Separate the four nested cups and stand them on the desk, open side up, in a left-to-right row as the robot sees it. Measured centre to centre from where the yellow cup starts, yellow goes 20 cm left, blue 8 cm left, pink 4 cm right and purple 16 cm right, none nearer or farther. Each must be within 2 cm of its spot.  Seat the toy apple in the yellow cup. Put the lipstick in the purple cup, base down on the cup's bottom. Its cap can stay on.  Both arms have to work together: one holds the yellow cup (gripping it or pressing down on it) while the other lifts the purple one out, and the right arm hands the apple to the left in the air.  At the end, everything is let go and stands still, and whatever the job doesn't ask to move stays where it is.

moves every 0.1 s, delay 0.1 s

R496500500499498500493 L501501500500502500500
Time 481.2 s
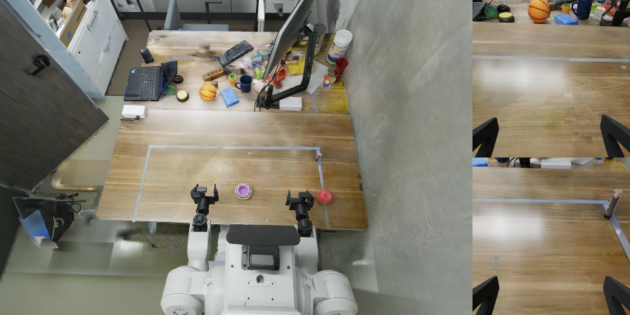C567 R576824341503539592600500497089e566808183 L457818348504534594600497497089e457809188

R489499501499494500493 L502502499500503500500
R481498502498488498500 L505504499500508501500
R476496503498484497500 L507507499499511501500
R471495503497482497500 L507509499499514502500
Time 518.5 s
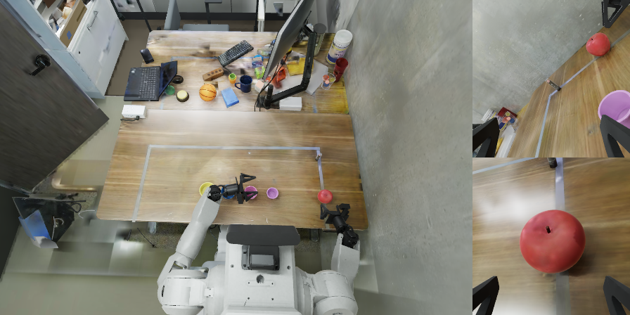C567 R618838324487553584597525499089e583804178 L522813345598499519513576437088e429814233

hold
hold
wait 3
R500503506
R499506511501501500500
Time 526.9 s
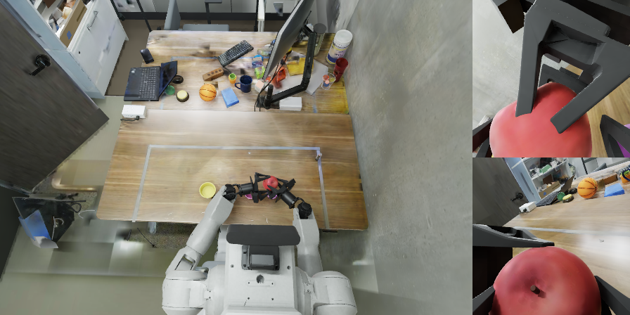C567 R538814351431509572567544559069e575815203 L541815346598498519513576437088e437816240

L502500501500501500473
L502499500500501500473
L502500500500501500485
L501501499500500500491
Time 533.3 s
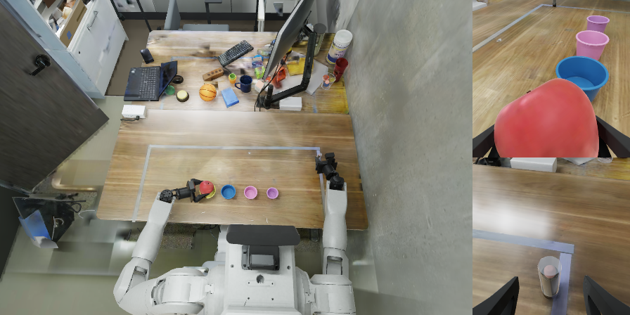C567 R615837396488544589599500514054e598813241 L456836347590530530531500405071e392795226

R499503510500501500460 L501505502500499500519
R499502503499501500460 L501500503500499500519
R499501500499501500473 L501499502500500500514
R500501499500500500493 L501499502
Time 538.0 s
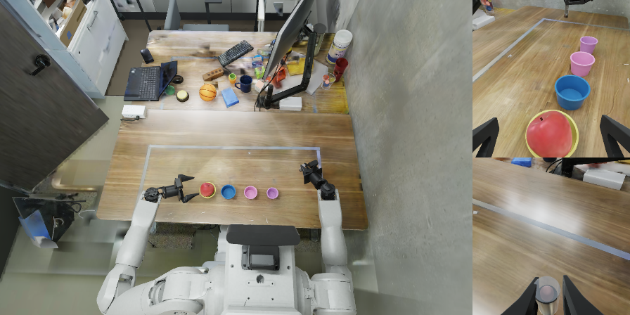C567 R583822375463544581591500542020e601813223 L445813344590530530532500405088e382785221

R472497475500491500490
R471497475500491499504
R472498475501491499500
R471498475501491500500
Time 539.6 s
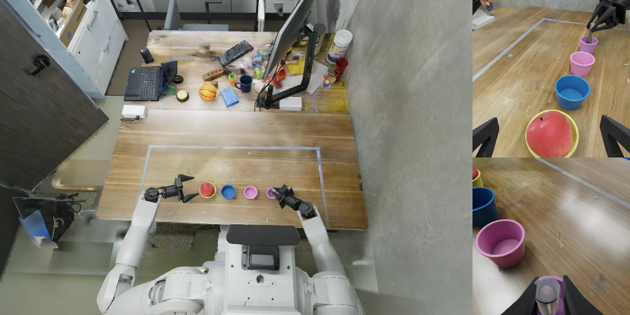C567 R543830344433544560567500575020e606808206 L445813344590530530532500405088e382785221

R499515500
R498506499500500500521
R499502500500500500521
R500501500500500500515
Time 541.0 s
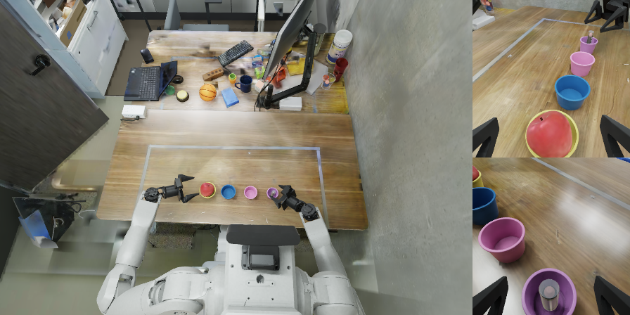C567 R546827342434544560567500574078e607807203 L445813344590530530532500405088e382785221

R507467492500499499507
R504478494
R502493496
R499499497
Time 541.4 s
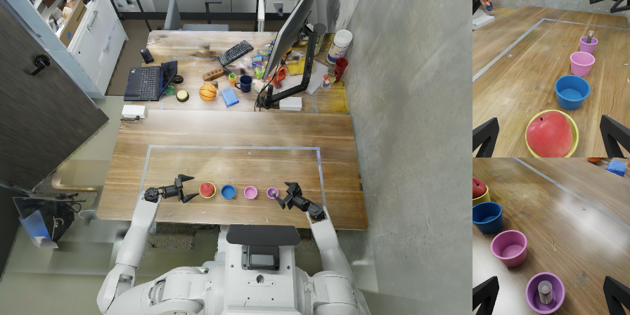C567 R550814340434544561567498574089e611805202 L445813344590530530532500405088e382785221

R499500498
hold
hold
hold
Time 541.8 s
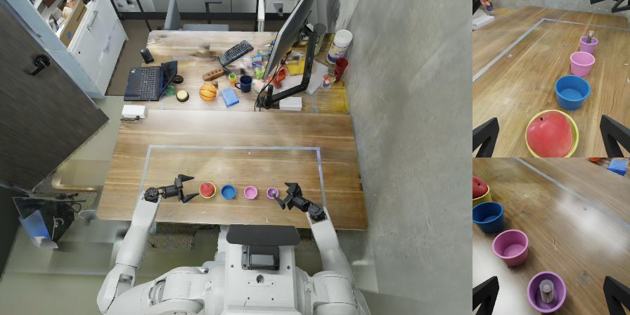C567 R550814339434544561567499574089e612805202 L445813344590530530532500405088e382785221

hold
hold
hold
hold
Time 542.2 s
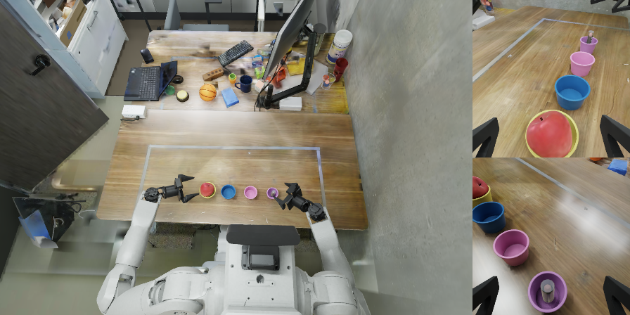C567 R550814339434545560567499574089e612805202 L445813344590530530532500405088e382785221

hold
hold
hold
hold
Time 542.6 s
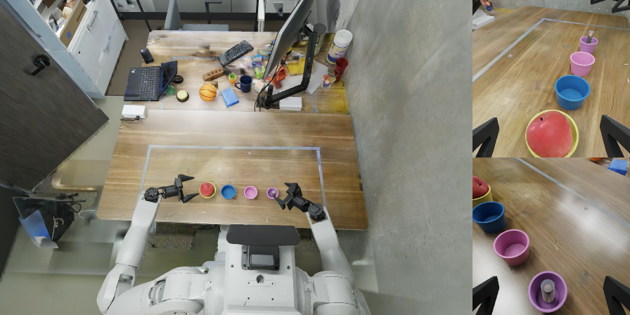C567 R550814339434545560567499574089e612805202 L445813344590530530532500405088e382785221

done
